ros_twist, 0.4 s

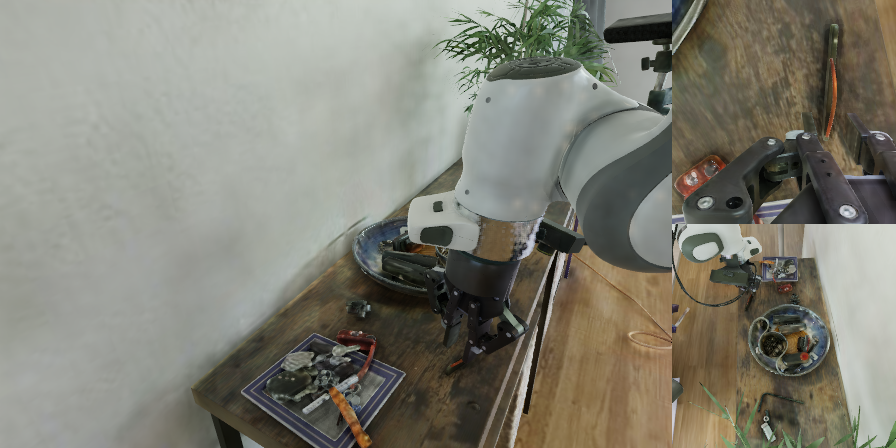R 491 20 41, 13 -6 -99, -93 34 -15, 27. Camera 370 433 421, 54 -72 -43, -82 -57 -7

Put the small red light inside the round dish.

twist: {linear: {x: 0.191, y: 0.036, z: 0.033}, angular: {x: 0.02, y: 0.23, z: 1.04}}
gripper: {position: 0.070}
